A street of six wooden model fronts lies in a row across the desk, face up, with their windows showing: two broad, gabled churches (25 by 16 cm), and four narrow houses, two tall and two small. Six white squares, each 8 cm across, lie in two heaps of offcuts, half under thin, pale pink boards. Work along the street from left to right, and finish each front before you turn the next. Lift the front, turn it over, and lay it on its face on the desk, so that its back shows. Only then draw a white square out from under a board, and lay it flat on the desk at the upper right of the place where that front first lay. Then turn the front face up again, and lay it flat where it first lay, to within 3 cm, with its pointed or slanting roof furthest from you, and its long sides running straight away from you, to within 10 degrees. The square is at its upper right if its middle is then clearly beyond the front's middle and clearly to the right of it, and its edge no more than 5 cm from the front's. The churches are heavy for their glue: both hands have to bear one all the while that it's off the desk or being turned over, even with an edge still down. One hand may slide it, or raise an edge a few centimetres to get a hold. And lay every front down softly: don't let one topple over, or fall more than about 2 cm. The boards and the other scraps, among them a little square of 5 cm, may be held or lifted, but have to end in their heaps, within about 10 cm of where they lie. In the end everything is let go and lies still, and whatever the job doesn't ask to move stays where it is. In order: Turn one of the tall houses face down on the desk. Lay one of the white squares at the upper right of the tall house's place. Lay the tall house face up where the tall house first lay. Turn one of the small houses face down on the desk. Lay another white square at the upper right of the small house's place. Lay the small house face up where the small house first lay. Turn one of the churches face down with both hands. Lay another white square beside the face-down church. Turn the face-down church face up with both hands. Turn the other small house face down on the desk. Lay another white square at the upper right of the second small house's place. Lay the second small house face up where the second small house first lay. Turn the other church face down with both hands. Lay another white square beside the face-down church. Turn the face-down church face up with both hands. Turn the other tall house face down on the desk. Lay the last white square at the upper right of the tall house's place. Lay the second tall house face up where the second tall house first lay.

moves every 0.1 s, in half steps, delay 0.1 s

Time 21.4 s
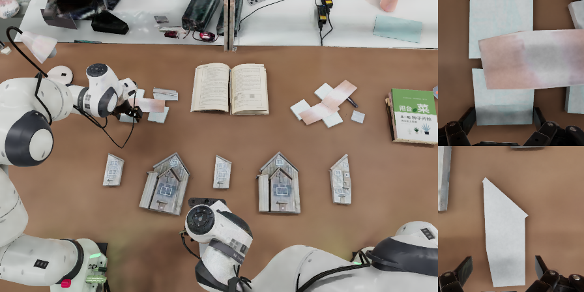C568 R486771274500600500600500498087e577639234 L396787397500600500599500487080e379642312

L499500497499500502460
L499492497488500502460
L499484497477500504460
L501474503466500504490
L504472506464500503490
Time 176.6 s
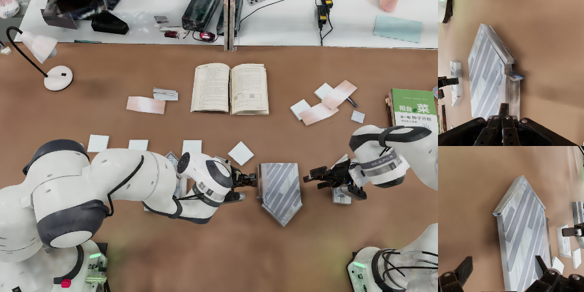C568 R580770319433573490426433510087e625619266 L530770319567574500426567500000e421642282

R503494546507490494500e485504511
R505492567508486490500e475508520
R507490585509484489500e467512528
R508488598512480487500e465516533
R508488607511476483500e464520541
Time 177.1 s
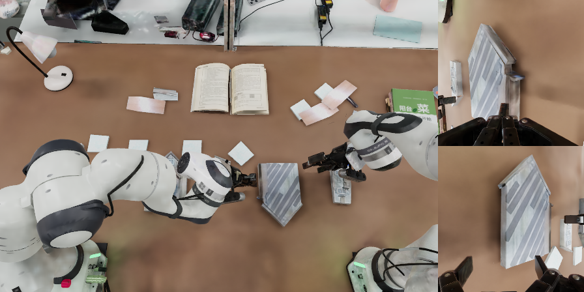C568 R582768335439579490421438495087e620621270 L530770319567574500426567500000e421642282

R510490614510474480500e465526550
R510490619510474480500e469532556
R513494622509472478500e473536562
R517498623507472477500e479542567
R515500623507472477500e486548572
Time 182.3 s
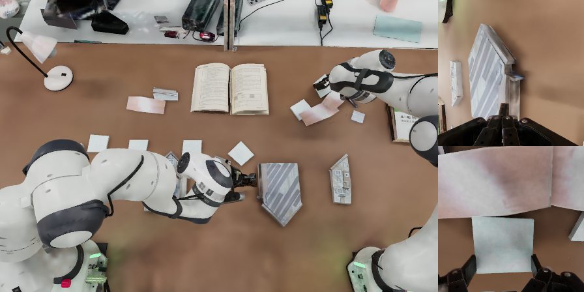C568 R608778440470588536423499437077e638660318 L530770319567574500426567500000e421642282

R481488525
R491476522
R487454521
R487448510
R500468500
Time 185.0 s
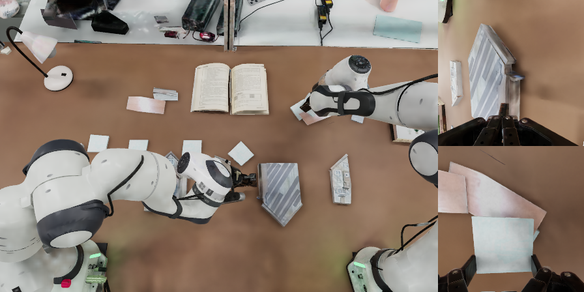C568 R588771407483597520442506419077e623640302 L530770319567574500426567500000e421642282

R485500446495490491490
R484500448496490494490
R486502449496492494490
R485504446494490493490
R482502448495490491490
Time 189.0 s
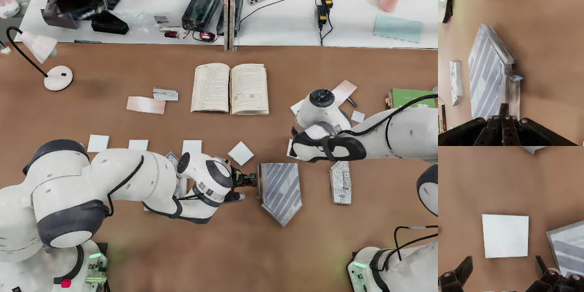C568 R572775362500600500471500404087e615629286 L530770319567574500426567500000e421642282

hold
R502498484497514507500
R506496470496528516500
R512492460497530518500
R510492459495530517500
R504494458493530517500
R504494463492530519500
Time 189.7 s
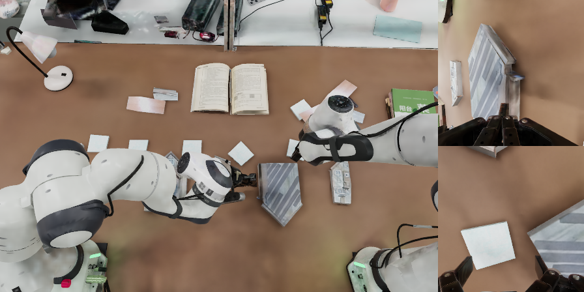C568 R574774354486599497448491415087e619626281 L530770319567574500426567500000e421642282

R507494462492530519500
R507494462491530518500
R507494462490530515500
R505492461490528515500
R507492462489528517460
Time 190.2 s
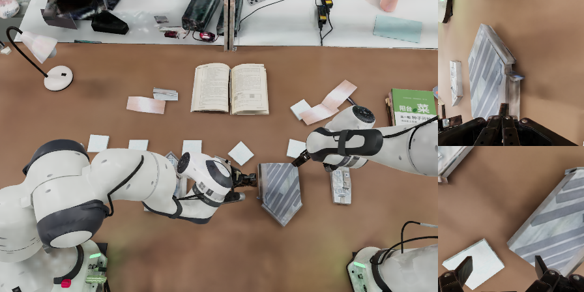C568 R575773344470595495428474436087e622623276 L530770319567574500426567500000e421642282

R507492462486528518460
R507494462484528517460
R507492462485528516460
R505492461485528516460
R506492459483526515462
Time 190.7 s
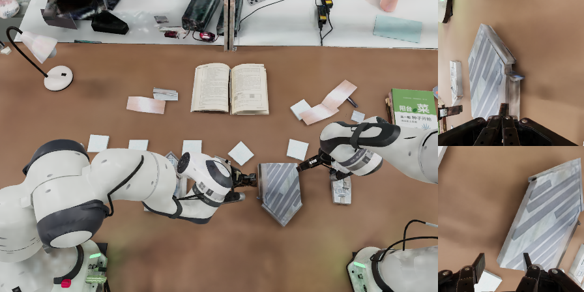C568 R577772334454589493419455462053e624621271 L530770319567574500426567500000e421642282

R507494462482526517471
R508494464481526516480
R507494466481524514488
R505492472485518511500
R505494476488514508500
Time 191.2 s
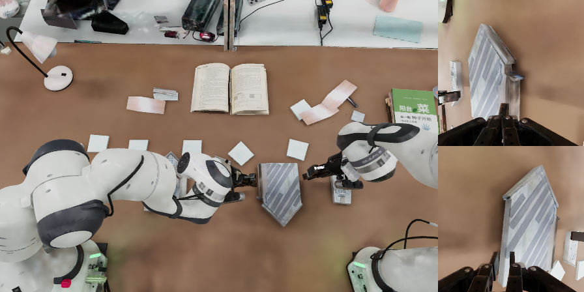C568 R579771325441580491420440490019e625620267 L530770319567574500426567500000e421642282

R503496486493508506500
R502496490494506504500
R501496487491508505500
R502496484491510507500
R504496484491510507500
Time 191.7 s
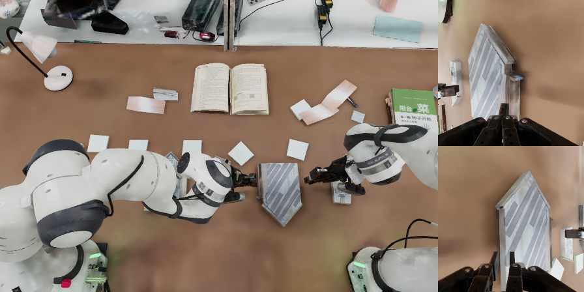C568 R580770321436576490423436502019e626619266 L530770319567574500426567500000e421642282

R504496484491508505500
R502496490494506504500
R500496496
hold
hold
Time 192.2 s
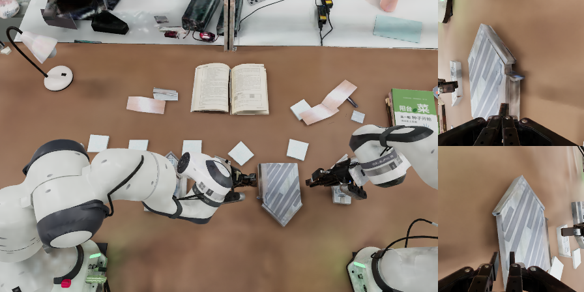C568 R580770319433573490426433510019e627619267 L530770319567574500426567500000e421643283

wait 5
R498520499 L503518503
R496538500 L505538504
R495548502 L509544504
R493540506 L510536502
R496524505 L508520501
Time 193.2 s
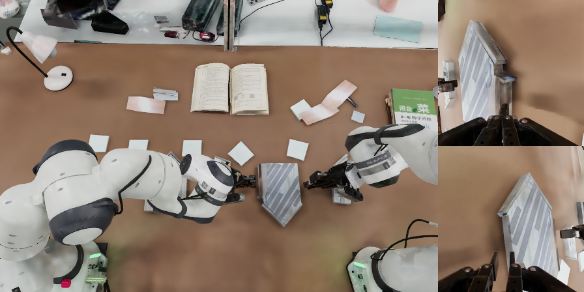C568 R580776318433573490426433510019e627622274 L531776319567574499426567500000e424646284

R495520502 L504518502
R497516501 L504516502
R497516501 L504512502
R495508502 L506508500
R492504503 L511504500
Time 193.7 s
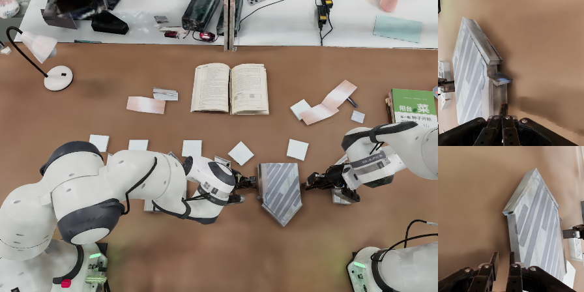C568 R579780318433573490426433510019e627624279 L532780319567574500426567500000e426649284

R490502503 L513502501
R491502501 L511502500
R488502502 L508502501
R488500502 L510500502
R488500502 L513500501
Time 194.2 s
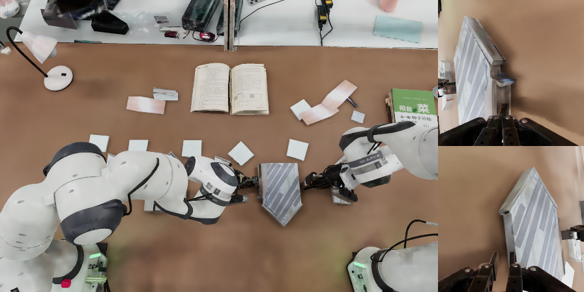C568 R577780319433573490426433510019e627624280 L534780319567574500426567500000e427650284

R485498500 L515498500
R485498500 L515498500
R485496500 L515498500
R485496500 L515498500
R485496500 L515498500
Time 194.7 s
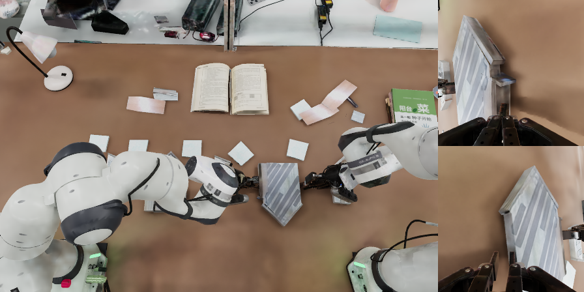C568 R577781319433574490425434510019e627624279 L534780320566575500425566500000e427650284

R483496500 L516498498
R483496500 L516498498
R483496500 L516498498
R483496500 L516498498
R483496500 L516498498
R483496500 L516498498
R483496500 L516498498
R483496500 L516498498
R483496500 L516498498
R483490500 L516490498
R483482500 L516482498
R481464499500502517500 L516462498499500482500
R477450497499502534500 L514444497499502465500
R474436500499504545500 L513424501500502452500
R471430503500504543500 L510418502501500455500
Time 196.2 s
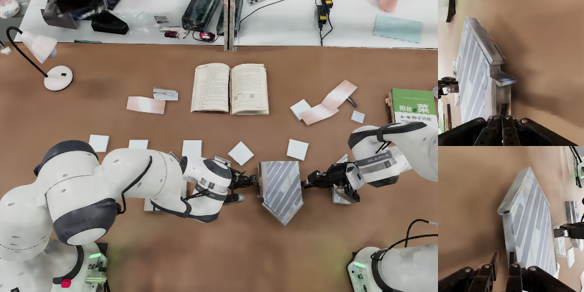C568 R576773319423564492436424512019e629622275 L533774320576565500435576500000e423646284

R467416497499502539500 L506406496499500459500
R468404498499502539500 L508394497499500459500
R468402498499504540500 L509392499500502457500
R468412498499504540500 L509402499500502457500
R469428496499502539500 L510420496499502459500
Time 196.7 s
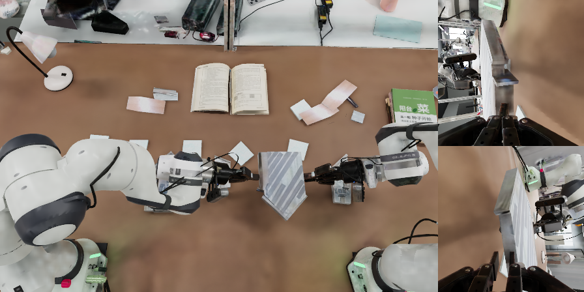C568 R572751320406533497466407514019e633621271 L531751321594535500465594499000e412635283

R470438499501502539500 L512426496499500459500
R473460498501502539500 L514448497499500459500
R475476498501504539500 L516462498502500458500
R481494499520500521500 L520484497521502474500
R483498500541498506500 L521492496540500492500
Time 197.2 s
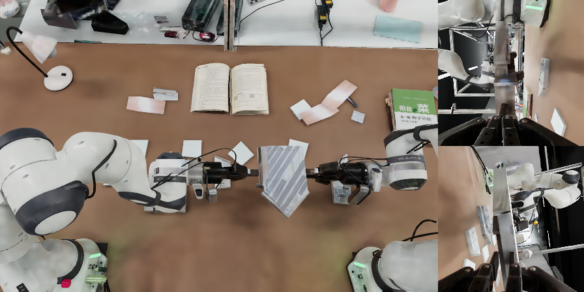C568 R569740320400501502499401511019e638624280 L530739321600502500498600503000e410636286

R484494498565496498500 L519488495565500500500
R483494495584496500500 L519486490585502498500
R481500494588498501500 L520494489590502497500
R482498497590498502500 L519496490590502497500
R484498498590498502500 L519494490590502497500
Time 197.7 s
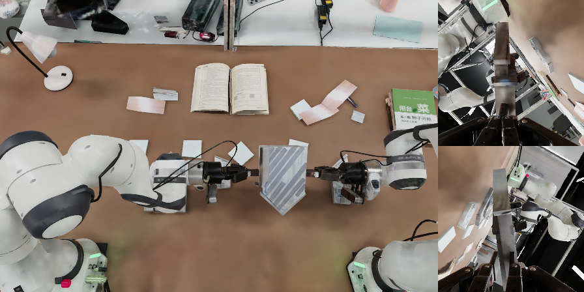C568 R569740321400501501498418443019e639625281 L530739321600501500499574567000e412636285

R483496500590498502500 L519494490590502497500
R482496497590498502500 L518496492590500497500
R482494497588498501500 L518498492590500497500
R482494497590498502500 L518498492590502497500
R482492497590498502500 L520498493591502498500
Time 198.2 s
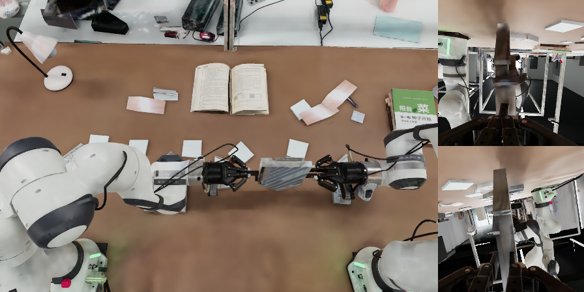C568 R569740321400502501499491400019e639625281 L530739321600501500500496600000e415637281

R483492495589498504500 L519496495591502498500
R483492495589498504500 L519496495590500497500
R481492492589496504500 L519496495590500497500
R481494492588496501500 L519498495589500499500
R481494492590496502500 L519498495589502499500
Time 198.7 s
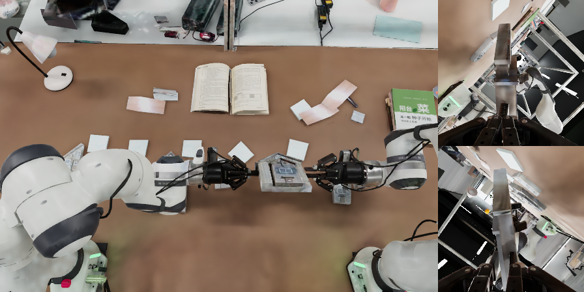C568 R569739321400501502500570429019e639625281 L530740321600501500501421561000e418637277

R481494492590496502500 L519496497590502497500
R482494491568498502500 L519496497570502498500
R482494491549498502500 L519494497550500499500
R481502492524494488500 L521502496525502512500
R479512494504492474500 L521512496504500527500e484484485
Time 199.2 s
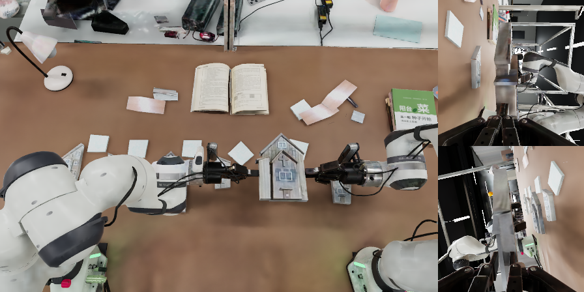C568 R569739321400503502503599485019e638624280 L530741321600503500503400502000e420637273

R481532492501492466500 L524530495501500535500
R483548489499492470500 L526542493502502533500
R487568488497494475500 L529564492500502528500
R488568493498494478500 L530566495500502526500
R484548496500494483500 L527546496501500518500
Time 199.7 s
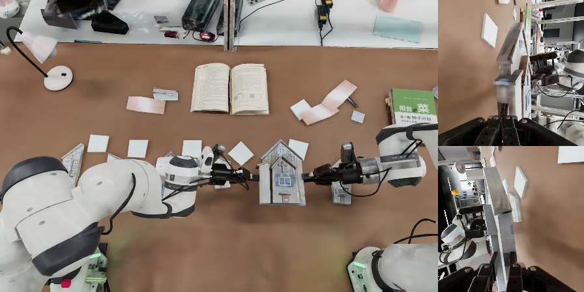C568 R570753320405532497533594486019e633621273 L531754320595533500533405500000e421637270

R484550496499494480500 L527544496501500520500
R485556494498494478500 L527550496499500523500
R485546494499496482500 L527540498499502519500
R484538496499496482500 L527534498501500520500
R484538498501494477500 L524532499500500526500
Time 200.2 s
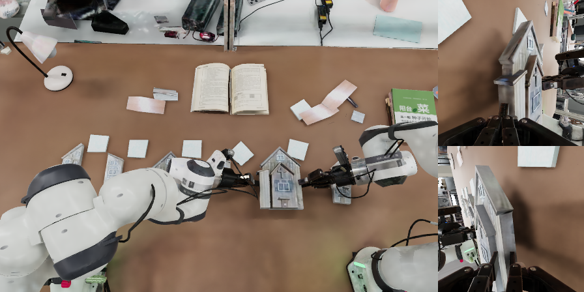C568 R572768319415552494552584487019e630623278 L533769319585552500552415500000e428643268

R482542497500494468500 L523536496499500534500
R480534496498494469500 L521530496500502532500
R481516499497496486500 L519514501500502515500
R483510500 L517508500
R484504498499500508500 L519502497
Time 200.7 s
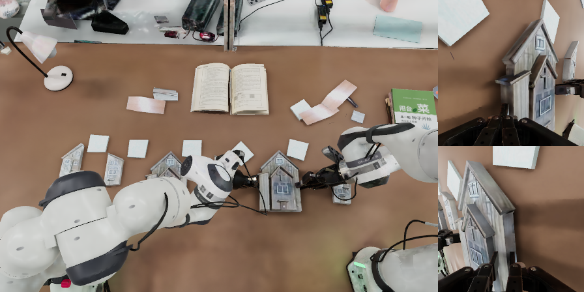C568 R572777319430571491572569490019e625623277 L534778319570571500571430500000e432648266

R484504502 L519500501
R488498502 L511496500
R496496500 L503494499
R503494499 L496492498
R511496500 L489490500
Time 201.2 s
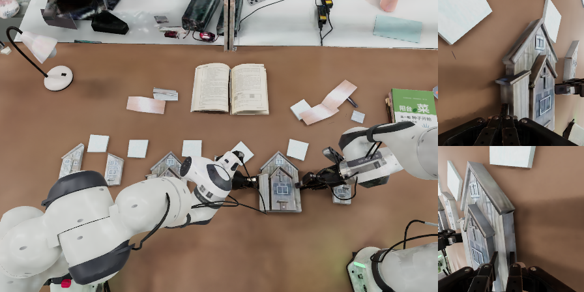C568 R572778318429569491570571489019e626624279 L534779319571570500570429500000e432648267

R517486500 L485482500
R516478498 L486478498
R512440498500500500540 L490442498500500500540
R509414499500500500540 L489414500500500500540
R505438498500500500540 L494436500500500500540
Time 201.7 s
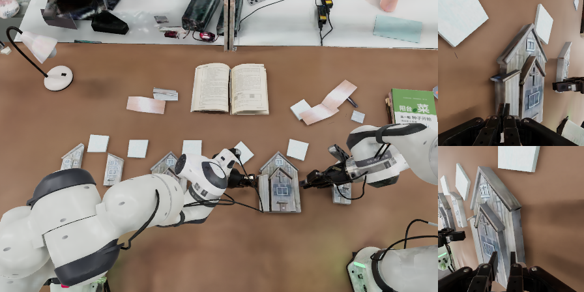C568 R575770319428569491569571490026e627621272 L531770319572569500569428500009e428644266

R504484495498498499540 L494486498499500502540
R502516496498498499540 L499522497498500504540
R502508505500500500540 L504506500500500500540
R501498503500500500532 L504494502501500498540
R500500500500500500524 L500498500500500500538
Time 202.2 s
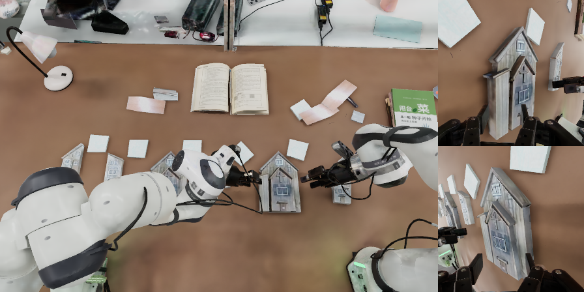C568 R576765319428569491569571490068e627618263 L530765319572570500570428500054e425639266

R500500500500500500515 L501500498500500500529
R502500501500500500507 L501500498500500500520
L500500500500500500511
hold
hold
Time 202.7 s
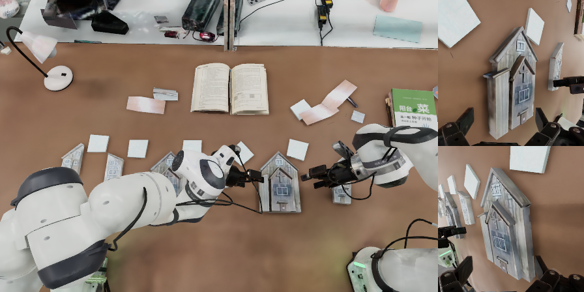C568 R576765319428569491569571489087e627618262 L530765319572570500570428500088e424639266

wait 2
R523504507502500486500
R546508514502500473500
R554506515503500467500
R552506510503498471500
R555510514504498469500
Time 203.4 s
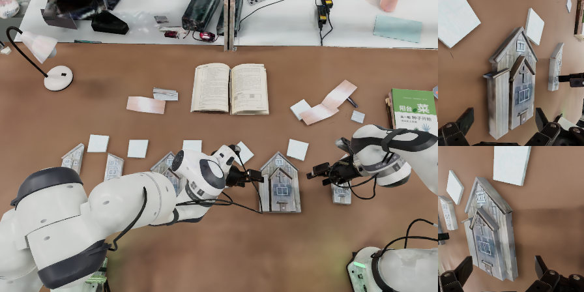C568 R585766322442581492581558492087e626617257 L530765319572570500570428500088e424639266

R555508514502500468500
R553506513502500468500
R555506514502500468500
R559508515502500468500
R556508516502498468500
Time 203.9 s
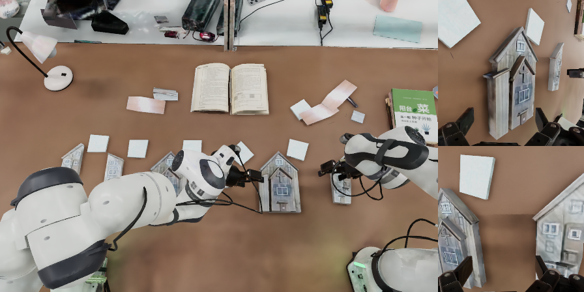C568 R600768326467594494594533494087e626617254 L530765319572570500570428500088e424639266

R531504508501500481500
R527504507502500484500
R531506508502500484500
R537506509502500479500
R517502505500500489500
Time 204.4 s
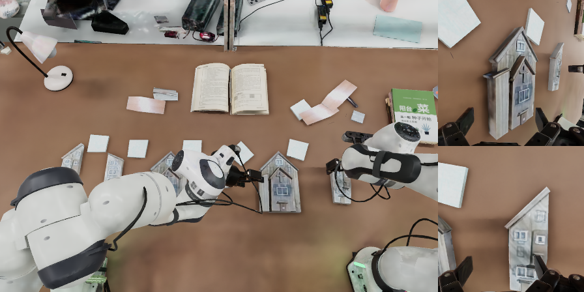C568 R609770328485599496599514495087e625617254 L530765319572570500570428500088e424639266

R513502505501500492500
R515504506501500492500
R519504506502500490500
R516504504501500492500
R513502505501500492500
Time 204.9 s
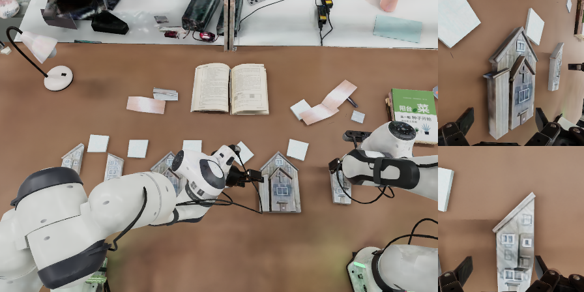C568 R614770330494600496600506496087e625617255 L530765319572570500570428500088e424639266

R513502505501500492500
R513504505501500492500
R509504504
hold
hold
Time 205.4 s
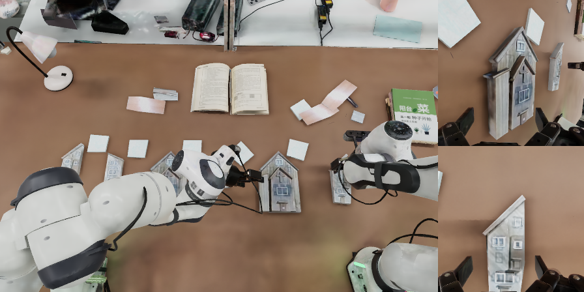C568 R617771330500600497600500496087e625617256 L530765319572570500570428500088e424639266

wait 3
R498522504
R499544508503500499500
R501558507
R504554506
R503536503
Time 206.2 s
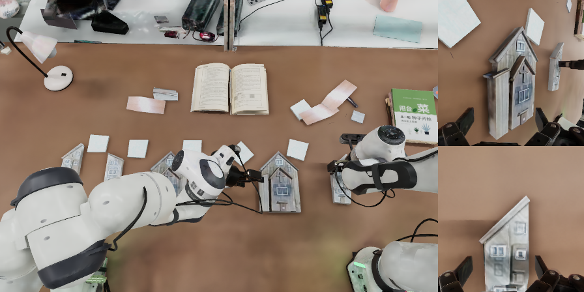C568 R616779331500600498600500496087e629619267 L530765319572570500570428500088e424639266

R503528503
R502520501
R502516501
R502508501
hold
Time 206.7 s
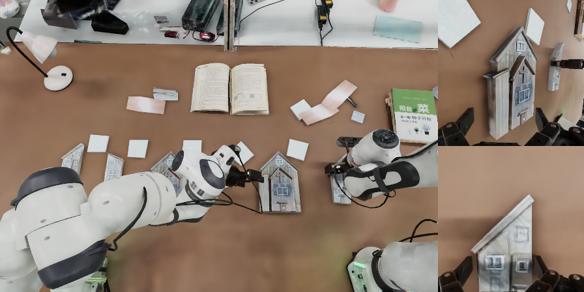C568 R617786331500600498600500496087e632622276 L530765319572570500570428500088e424639266

R502500501500500500460
R502500501500500500460
R502500501500500500460
R500500500500500500460
R500500500500500500460
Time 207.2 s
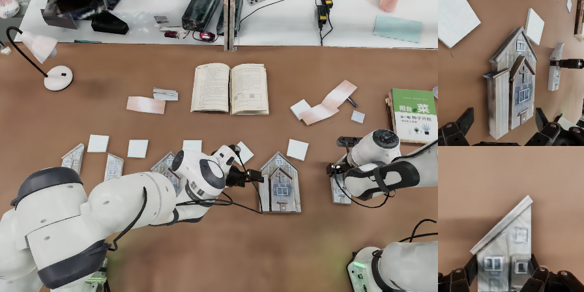C568 R617786332500600498600500496072e632622276 L530765319572570500570428500088e424639266

R500500500500500500460
R500482500500500500460
R500464500
R494440500500500504490
R486430498499498513490
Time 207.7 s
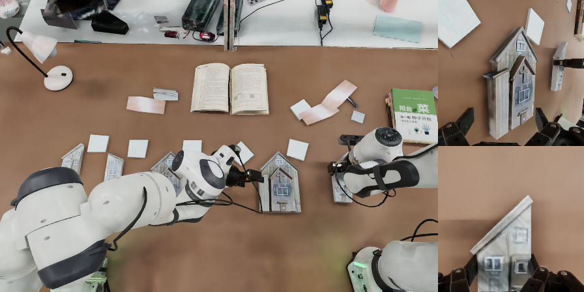C568 R617781332499600499600501496072e631621271 L530765319572570500570428500088e424639266

R486446498499498513490
R476456501500500522490
R464464503500500532490
R458458509501498541490
R458460509499498539490
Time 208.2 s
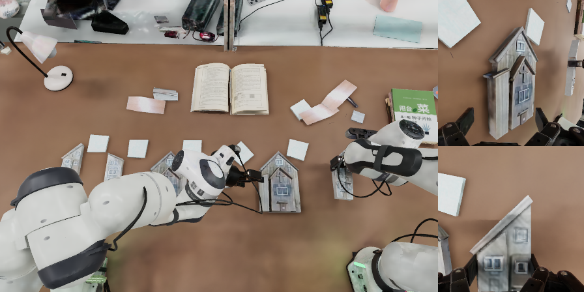C568 R611768333480598498598520496072e625617256 L530765319572570500570428500088e424639266

R458468507500500537490
R458470507502500538490
R460466508502500538490
R460466508500500537490
R459468509502498538490
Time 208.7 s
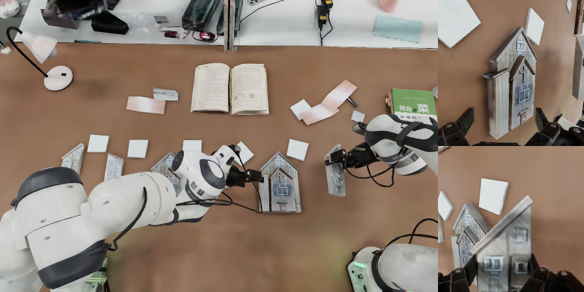C568 R600759334448585498585552497072e627617254 L530765319572570500570428500088e424639266

R459470509501498539490
R462470508501500539490
R461466510502500538490
R461466510501500535490
R461468510500500537490
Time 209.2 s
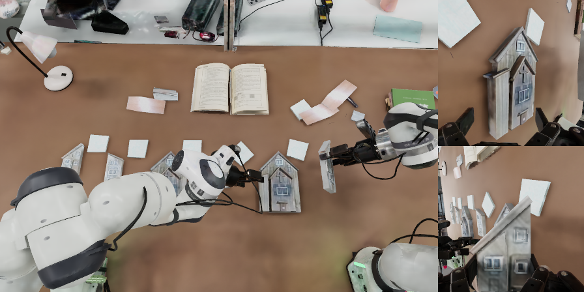C568 R589751336422563498563578498072e631618261 L530765319572570500570428500088e424639266

R461468512502500538490
R463470511502500538490
R467470508502500533490 L514474508500500494500
R470472510501502529490 L527448518501500487500
R475478507501502524490 L530440521502500486500
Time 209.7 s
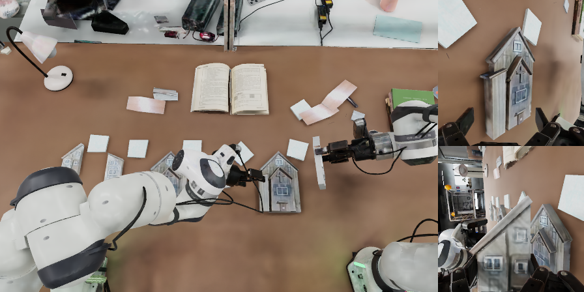C568 R580743338406535498535594498072e635621271 L532762320574568500568426500088e424639266

R474478507501500524490 L525448519500500485500
R473476508502500527490 L528448516500500485500
R477478510501500524490 L527446518501500487500
R477478508501500524490 L527444518501500487500
R473474508502502527490 L528444516499502487500
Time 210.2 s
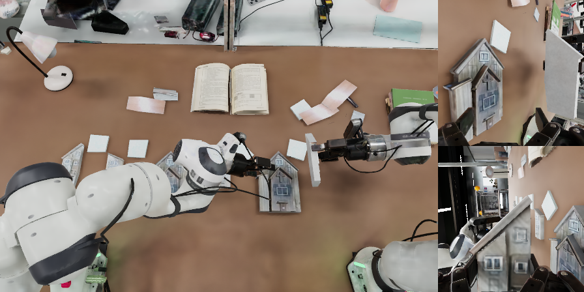C568 R573737339401513498513599499072e638625281 L540747325582557500557418500088e421637267

R475478507500502526490 L527448518499500487500
R475480507501500524490 L525446519499500487500
R475474509502500527490 L530444516500500485500
R475474509501502524490 L527446518502500486500
R475480507501502524490 L525448519501500487500
